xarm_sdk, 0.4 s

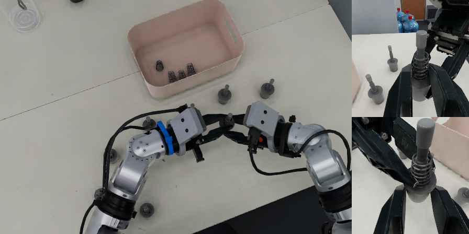R 281 -164 112, 54 69 -47, 78 -62 -2, 26. L 284 -155 142, 4 -99 -15, -100 -4 -1, 17. Camera 73 17 954, 29 -10 -95, -32 -95 0
right.set_servo_cartesian([281.2, -164.4, 112.3, -178.1, -61.6, 49.7])
right.set_gripper_position(270)
left.set_servo_cartesian([283.6, -154.5, 142.1, -177.8, -81.4, -89.9])
left.set_gripper_position(178)

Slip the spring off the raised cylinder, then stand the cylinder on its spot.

right.set_servo_cartesian([281.7, -165.0, 112.9, -178.3, -61.7, 49.8])
right.set_gripper_position(128)
left.set_servo_cartesian([283.1, -154.8, 172.3, -180.6, -80.8, -87.1])
left.set_gripper_position(91)
